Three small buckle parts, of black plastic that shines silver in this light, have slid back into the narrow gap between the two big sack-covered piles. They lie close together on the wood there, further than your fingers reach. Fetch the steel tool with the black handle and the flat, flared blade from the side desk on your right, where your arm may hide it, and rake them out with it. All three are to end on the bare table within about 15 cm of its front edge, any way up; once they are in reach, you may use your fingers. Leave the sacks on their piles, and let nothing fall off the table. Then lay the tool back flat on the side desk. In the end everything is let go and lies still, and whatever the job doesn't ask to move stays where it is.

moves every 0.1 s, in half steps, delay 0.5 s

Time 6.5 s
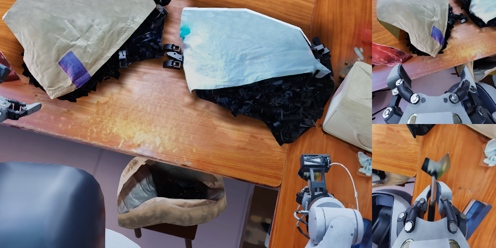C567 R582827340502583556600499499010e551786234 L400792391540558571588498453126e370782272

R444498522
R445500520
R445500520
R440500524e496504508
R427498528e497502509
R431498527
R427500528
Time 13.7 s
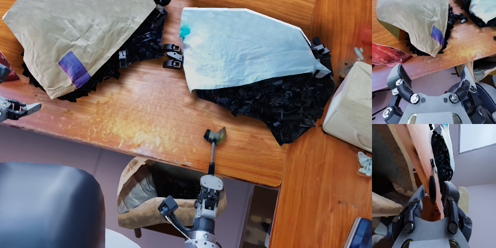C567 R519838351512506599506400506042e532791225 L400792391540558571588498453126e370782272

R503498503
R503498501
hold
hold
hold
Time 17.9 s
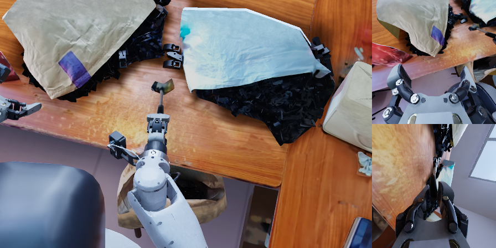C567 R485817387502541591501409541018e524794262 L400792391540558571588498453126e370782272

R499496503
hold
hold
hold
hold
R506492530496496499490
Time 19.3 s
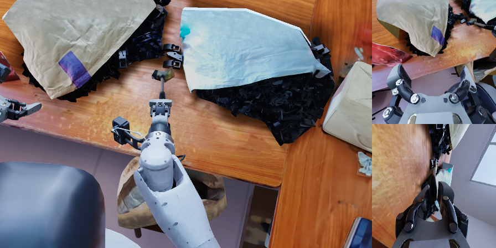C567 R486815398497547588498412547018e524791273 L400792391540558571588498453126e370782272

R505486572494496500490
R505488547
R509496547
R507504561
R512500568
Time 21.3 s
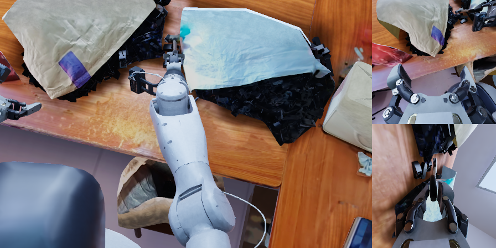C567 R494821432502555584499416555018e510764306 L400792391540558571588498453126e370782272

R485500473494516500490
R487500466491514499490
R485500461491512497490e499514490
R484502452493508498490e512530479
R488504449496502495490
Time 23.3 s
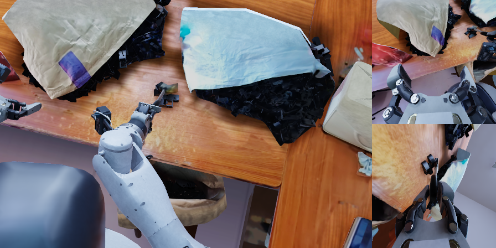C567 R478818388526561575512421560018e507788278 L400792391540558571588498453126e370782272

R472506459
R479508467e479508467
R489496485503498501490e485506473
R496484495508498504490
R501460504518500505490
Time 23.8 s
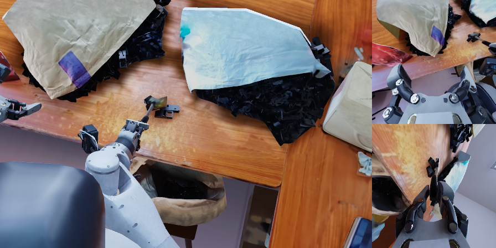C567 R471818378524561575511421560018e505791271 L400792391540558571588498453126e370782272

R505446509527502504490
R499466504518500503490
R497492499e497502490
Re493502492
R499502496
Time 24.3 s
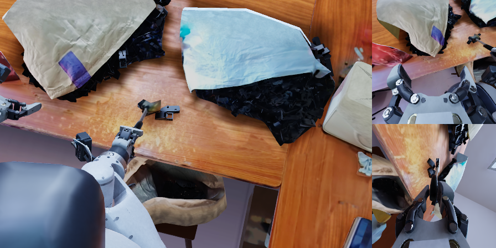C567 R469814375523556580512417555018e504793266 L400792391540558571588498453126e370782272

hold
hold
hold
hold
hold
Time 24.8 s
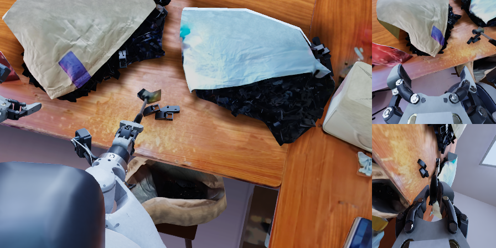C567 R469810376522550584514413548018e505793266 L400792391540558571588498453126e370782272

hold
R519508521487500498490
R540514544476500497490
R536504539485504501490
R536506539485502501490
R538518544475500500490
R538506538485504499490
R527512525494502500490
R521534514492500501490
R518532505494500500490
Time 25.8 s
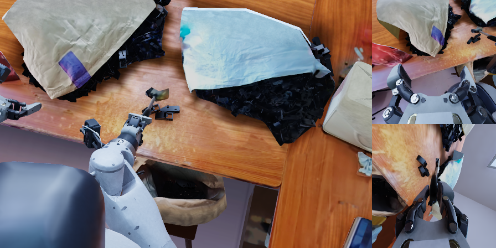C567 R475813382521562576512421561018e504791271 L400792391540558571588498453126e370782272

R510522497e523502505
R494512477e518506492
R487506460
R478506451
R474506447
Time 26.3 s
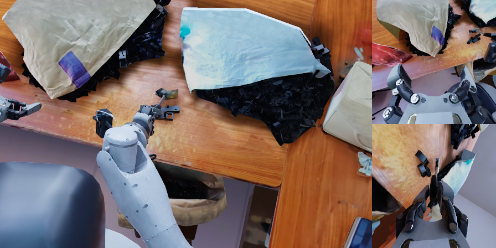C567 R482818388523569569513428568018e504789276 L400792391540558571588498453126e370782272

R474506447
R474504447
R479502456
R484502465502500499490
R496492482508500499490
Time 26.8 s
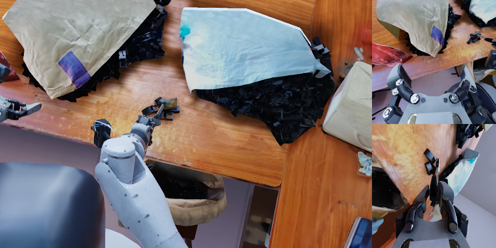C567 R479819379523568569513427568018e506791271 L400792391540558571588498453126e370782272

R504482492515500501490
R513464500524502503490e515508470
R513456502528500503490e519510467
R508478498516500503490
R503498497
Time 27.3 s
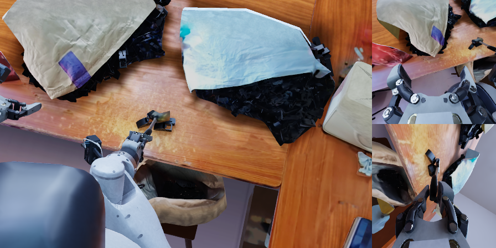C567 R475818370523567571513426566018e505794264 L400792391540558571588498453126e370782272

hold
hold
hold
R525500487
R552500472503498501490
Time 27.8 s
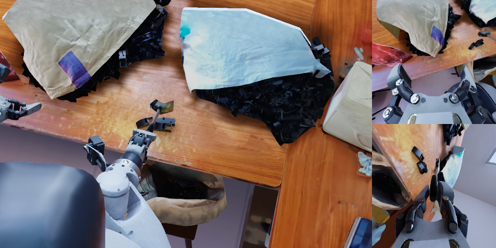C567 R477811370523555580515416553018e510795258 L400792391540558571588498453126e370782272

R551500475
R550500473500498500490
R555498469502496499490
R567498467
R567498467503498501490
R567498466503496501490
R568498465
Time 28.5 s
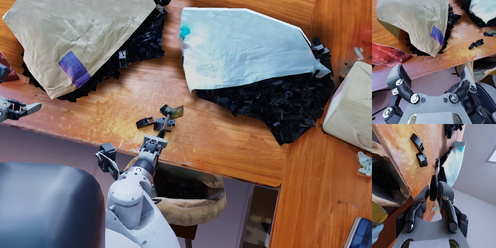C567 R486811365521554582514416552018e518796252 L400792391540558571588498453126e370782272

R567498466502498499490
R567496467504498501490
R567498466
R568498465502498499490
R567498466502496499490
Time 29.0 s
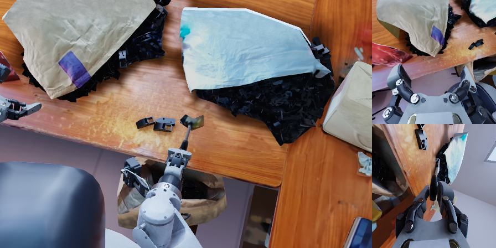C567 R503811356519553583512415551018e534794240 L400792391540558571588498453126e370782272

R569498467
R569496467504498499490
R569496467
R568498465501498497490
R569500467
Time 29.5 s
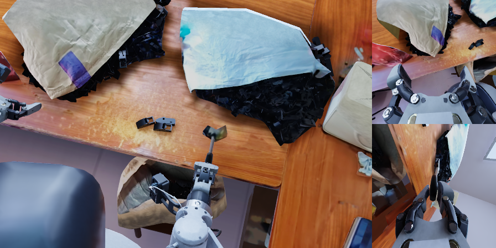C567 R519810348516551585511414549018e550785228 L400792391540558571588498453126e370782272

R570502469501498497490
R570504469503496497490
R571510473
R574518474499498498490
R575518478501496497490
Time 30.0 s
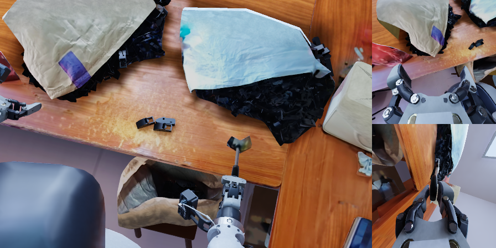C567 R536810339514548586510413547018e564768217 L400792391540558571588498453126e370782272

R577520477
R579522476501498497490
R577520479
R580520480502498499490
R578516481504498499490
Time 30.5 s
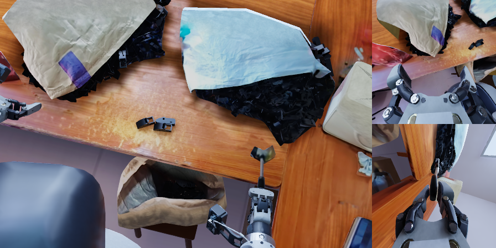C567 R552812333510546588508411545018e572752211 L400792391540558571588498453126e370782272

R580518480503500497490
R578518481503500497490
R578516481504498499490
R576516481
R551510490e492512496
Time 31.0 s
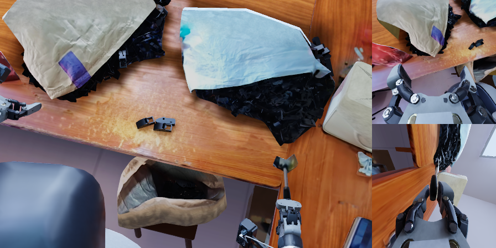C567 R569818328507544589506410544018e571747205 L400792391540558571588498453126e370782272

R541512495504500499490e494516502
R537516496506498500490
R540522493
R530518496504500499490
R523510499
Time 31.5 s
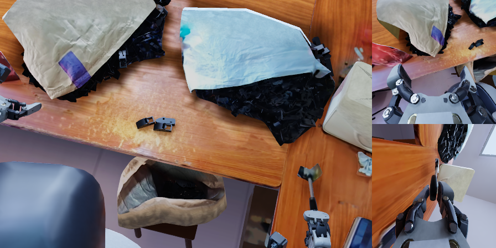C567 R585823323506543590504410543018e570747204 L400792391540558571588498453126e370782272

R516512499
R511510503
R509508503504502501490
R509506503
R509510501
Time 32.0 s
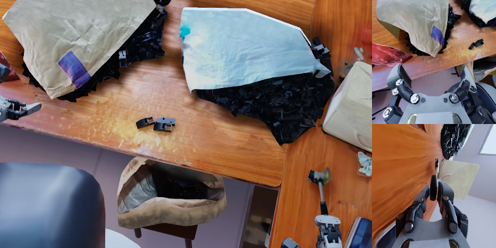C567 R591827321504540592503408540018e570750206 L400792391540558571588498453126e370782272

R509510501
R508512499502500499490
R508510498
R505506496
R505504496
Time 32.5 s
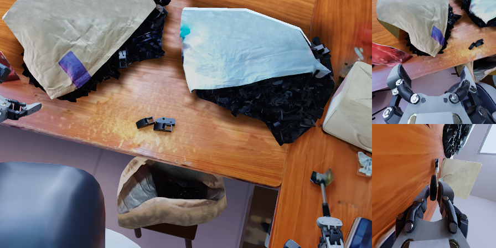C567 R593830322504538592503407538018e570752208 L400792391540558571588498453126e370782272

R505504496
R503504497
R503504497
R503504497
R503504497
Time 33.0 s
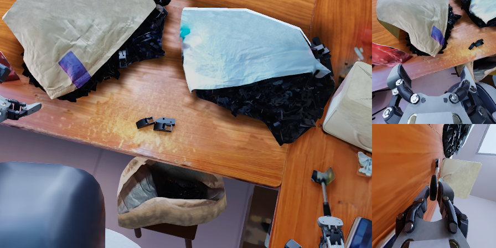C567 R594831322504537593502407537018e570754208 L400792391540558571588498453126e370782272

R503502497
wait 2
R500500500500500500540
R500500500500500500540
R501498502500500500540
R499498503500500500525
R499496503502500499512
R499496503
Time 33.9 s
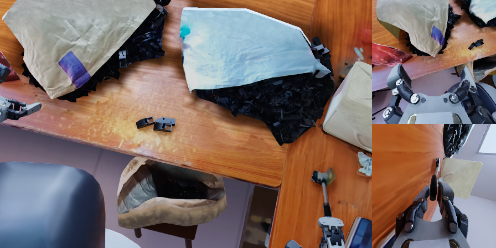C567 R594831322505537593503407537025e570754208 L400792391540558571588498453126e370782272

hold
hold
hold
R493496473
R488494443
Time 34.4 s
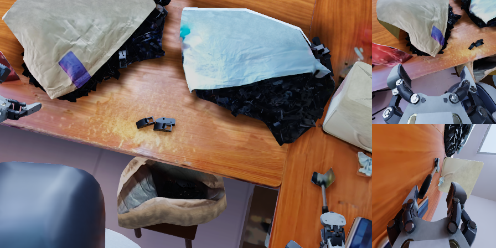C567 R594831321505537593503407537070e569753207 L400792391540558571588498453126e370782272

R488486437
R489472447
R489444459
R489426461
R495450478e458488457
R501484491e472510480
R503496501
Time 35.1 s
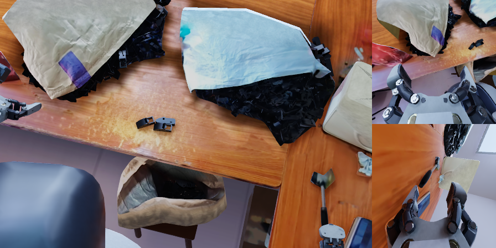C567 R592827311505537593503407536070e566749201 L400792391540558571588498453126e370782272

hold
hold
hold
hold
hold
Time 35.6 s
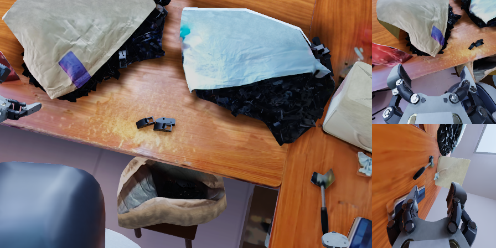C567 R590818307505537593503407537070e560744193 L400792391540558571588498453126e370782272

hold
hold
hold
hold
hold
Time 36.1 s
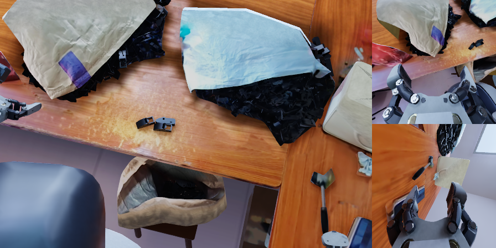C567 R590818307505537593503407537070e560744193 L400792391540558571588498453126e370782272

hold
hold
hold
hold
hold
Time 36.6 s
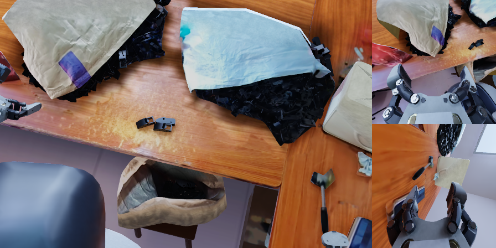C567 R590818307505537593503407537070e560744193 L400792391540558571588498453126e370782272

done
